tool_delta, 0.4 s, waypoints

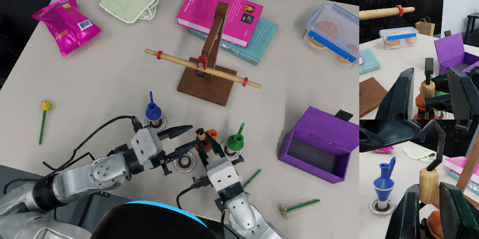R 50 529 164, -43 -2 90, 89 -17 42, 14. L 22 488 160, 91 -2 42, 42 2 -91, 26. Camera 693, 0 93 37, 100 0 0

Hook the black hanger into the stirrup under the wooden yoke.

R499501500500500500486 L497499514500499500499
